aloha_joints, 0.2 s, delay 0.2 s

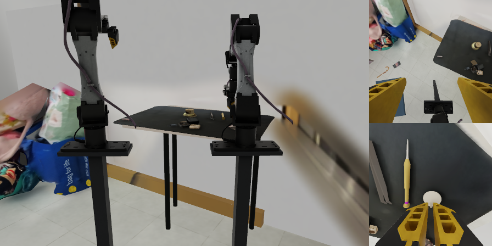R joints -5 122 92 -60 1 -11, 401 -269 38, 1 -1 -100, 11 -99 1, 7. L joints 14 76 98 -83 7 12, 273 277 319, 49 0 -87, 1 -100 0, 94. Camera -806 -43 312, 96 0 -27, 0 -100 0
[0.242, 1.324, 1.709, -1.453, 0.126, 0.208, 1.00, -0.096, 2.123, 1.598, -1.040, 0.012, -0.200, 0.08]

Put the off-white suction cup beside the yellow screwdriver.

[0.242, 1.324, 1.709, -1.453, 0.126, 0.208, 1.00, -0.098, 2.173, 1.633, -1.031, 0.013, -0.186, 0.26]
